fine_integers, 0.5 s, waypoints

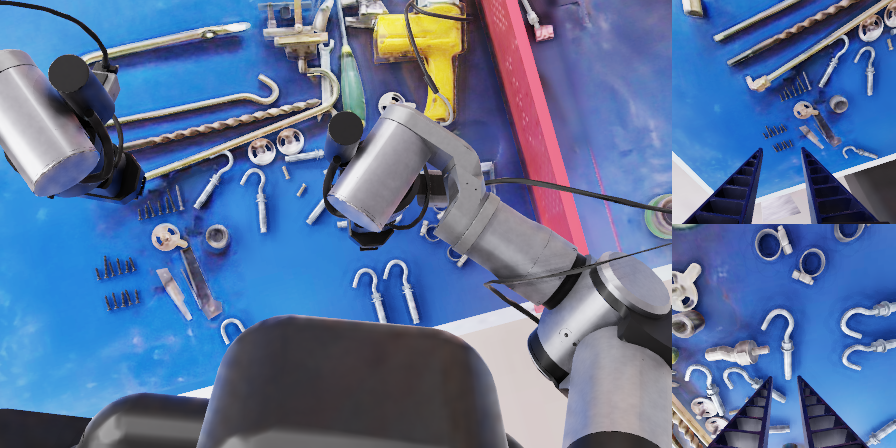R 318 -29 51, 0 0 -100, -98 -18 0, 27. L 300 275 170, 0 0 -100, -9 -100 0, 40. Camera 134 -13 1162, 15 1 -99, 8 -100 0
31808,-2914,5076,-24103,20102,14,2651,30001,27509,17041,31384,-1388,20,4036

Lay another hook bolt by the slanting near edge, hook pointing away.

31426,-3147,1476,-24146,20126,29,2269,29973,27421,17021,31397,-1389,24,4008
